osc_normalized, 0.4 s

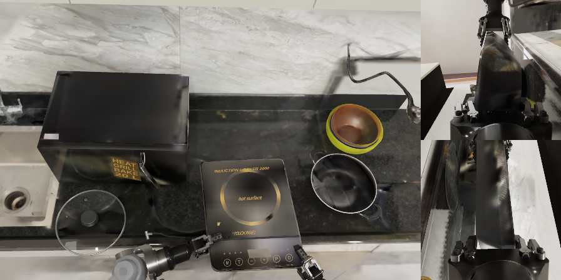R 338 -302 139, 86 51 7, -9 3 100, 54. L 365 -124 137, 31 -95 5, 10 -3 -100, 63. Camera 3 -1 1250, 53 -6 -85, -3 -100 5

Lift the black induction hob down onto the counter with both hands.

[0.002, -0.002, -0.150, 0.000, 0.000, 0.000, 0.09, 0.000, -0.001, -0.150, 0.000, 0.000, 0.000, 0.10]
